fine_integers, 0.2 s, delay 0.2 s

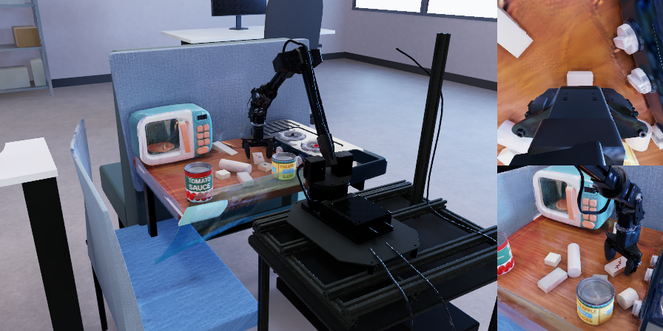R 380 -53 19, 2 0 -100, -40 -91 -1, 50. Camera -681 590 503, 80 -46 -39, -50 -87 0
37968,-5278,1927,-30703,6490,-241,4980

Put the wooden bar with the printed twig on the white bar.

37858,-5265,1810,-30703,6464,-192,0
